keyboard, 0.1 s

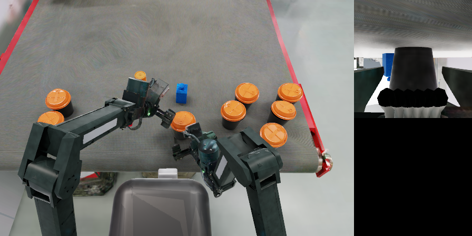R 49 806 452, -40 35 85, -91 0 -42, 87. L -43 709 506, 43 72 55, -79 0 62, 87. Camera 842, 1 84 55, 100 -2 0

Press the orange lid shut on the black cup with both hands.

R> d2 r9 s4 k1 L> d1 w1
